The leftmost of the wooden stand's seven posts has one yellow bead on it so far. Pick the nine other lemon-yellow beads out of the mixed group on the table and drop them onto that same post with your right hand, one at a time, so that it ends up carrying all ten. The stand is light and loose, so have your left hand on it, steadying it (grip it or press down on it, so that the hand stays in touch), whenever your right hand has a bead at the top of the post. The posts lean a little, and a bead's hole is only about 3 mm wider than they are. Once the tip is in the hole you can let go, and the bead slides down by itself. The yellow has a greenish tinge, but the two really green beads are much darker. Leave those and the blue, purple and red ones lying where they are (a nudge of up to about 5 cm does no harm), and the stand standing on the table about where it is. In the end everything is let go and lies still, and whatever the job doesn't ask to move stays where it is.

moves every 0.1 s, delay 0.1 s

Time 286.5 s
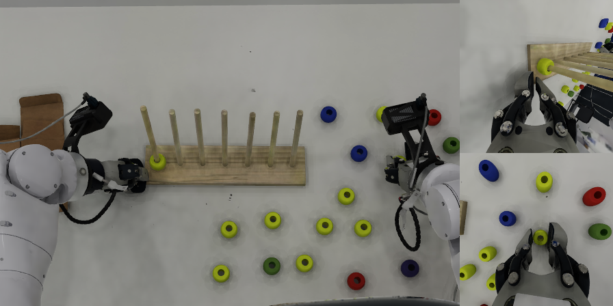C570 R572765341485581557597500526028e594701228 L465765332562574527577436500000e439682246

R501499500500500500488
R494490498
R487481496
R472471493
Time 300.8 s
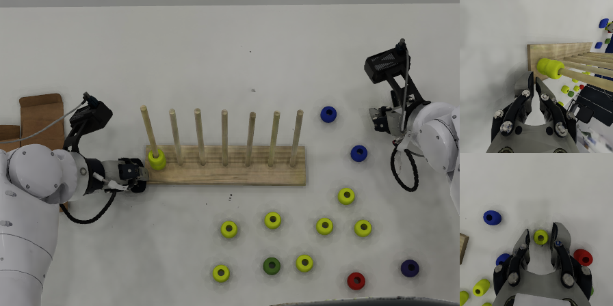C570 R567764364477581554592501539037e590681259 L465765332562574527577436500000e439682246

R500500500500500500480 L500501499
R499499500500500500487
R500500500500500499489
R501501499500500499489
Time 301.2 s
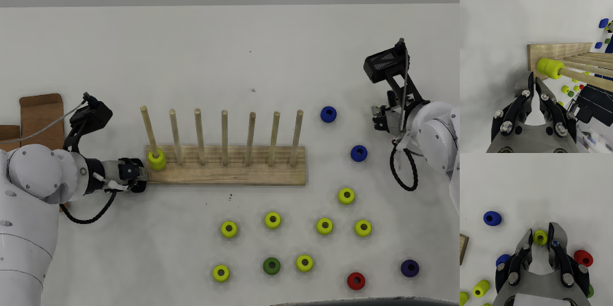C570 R567764364477581554592501539028e589681259 L465765332562574527577436500000e439682246

R500501499500500500489 L500501499
R495490502 L500501499
R489478506 L500501499
R474463510 L500501499
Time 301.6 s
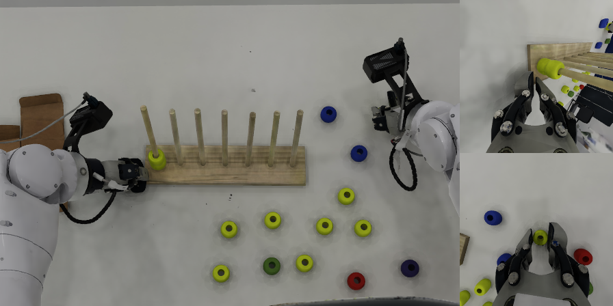C570 R566762364478582553592500539028e590681259 L465765332562574527577436500000e439682246

R465456511 L500501499
R457452509
R455453507 L500501499
R452454503
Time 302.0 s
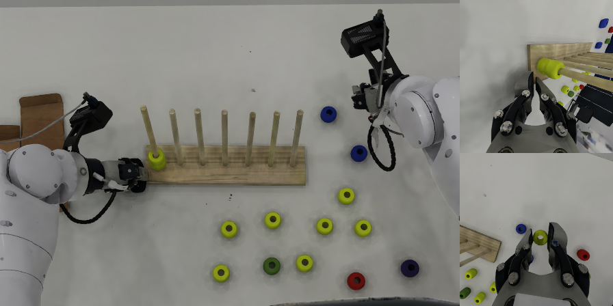C570 R553746367478582553593500538028e590680259 L465765332562574527577436500000e439682246

R453454500 L500501499
R452455496
R451457494 L500501499
R450458491 L500501499
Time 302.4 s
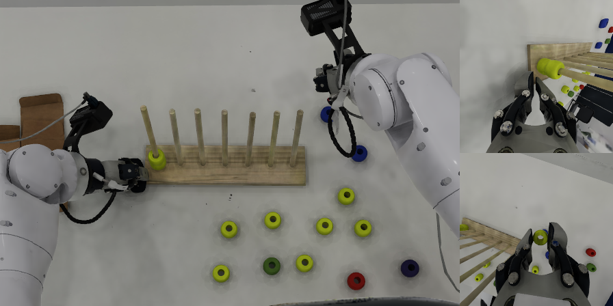C570 R535729365478582554593500538028e586678262 L465765332562574527577436500000e439682246

R450459489
R453464487e479498505
R455467485e479498504
R460474485
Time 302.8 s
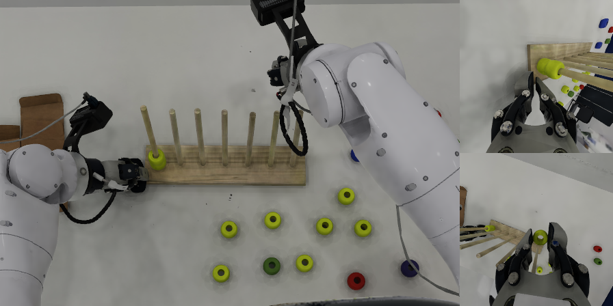C570 R518715359478581554592500538028e579677264 L465765332562574527577436500000e439682246

R466478487
R469482487
R468482486
R467484485
